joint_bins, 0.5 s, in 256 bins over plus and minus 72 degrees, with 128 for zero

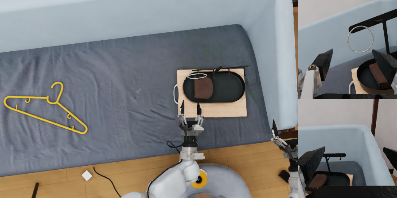R joints -111 80 39 123 17 17 -3, 373 -271 361, 100 3 -1, 3 -100 -6, 97. L joints 40 -70 56 -65 -10 -26 -67, 501 35 175, 98 -17 10, -13 -93 -34, 70. Camera 325 245 1459, 17 -3 -99, -13 -99 0

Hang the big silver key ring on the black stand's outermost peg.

128 128 128 128 128 128 128 255 129 129 128 127 130 128 127 255
